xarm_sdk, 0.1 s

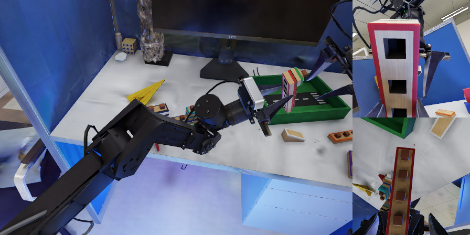R 374 -343 218, 21 45 -87, -85 -36 -39, 53. L 358 -261 215, 7 -85 52, -89 -28 -35, 31. Camera -57 8 536, 71 -2 -71, 0 -100 3
right.set_servo_cartesian([374.3, -343.1, 218.2, -155.6, 17.6, -59.0])
right.set_gripper_position(509)
left.set_servo_cartesian([357.8, -261.1, 215.0, -34.1, -51.5, 135.5])
left.set_gripper_position(304)

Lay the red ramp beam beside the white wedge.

right.set_servo_cartesian([373.5, -328.1, 224.0, -157.0, 22.4, -61.0])
right.set_gripper_position(516)
left.set_servo_cartesian([358.3, -261.9, 213.2, -34.2, -51.8, 135.8])
left.set_gripper_position(0)
